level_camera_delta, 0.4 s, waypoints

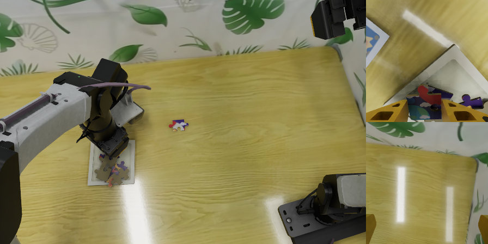R 288 441 388, -12 89 43, 97 1 26, 94. L -173 718 258, -2 100 -1, 76 1 -65, 29. Camera 753, 0 92 40, 100 0 0

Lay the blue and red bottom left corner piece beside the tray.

R500500500 L506464510503500499497
